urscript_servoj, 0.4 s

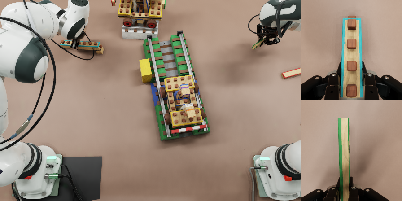R joints 12 25 -14 -117 14 140 44, 589 -537 66, -2 4 -100, -83 -56 -1, 16. L joints -40 37 25 -111 9 141 -106, 604 428 28, 5 34 -94, 98 -17 -1, 32. Camera -93 19 1035, 35 1 -94, 0 -100 -1
servoj([0.2038, 0.4408, -0.2406, -2.0466, 0.2430, 2.4431, 0.7751]) # right
rq_move(207) # right
servoj([-0.6921, 0.6402, 0.4380, -1.9324, 0.1555, 2.4612, -1.8445]) # left
rq_move(162) # left

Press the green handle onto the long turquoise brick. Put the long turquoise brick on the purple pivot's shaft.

servoj([0.2133, 0.3492, -0.1949, -2.0357, 0.2445, 2.2537, 0.6566]) # right
rq_move(255) # right
rq_move(255) # left
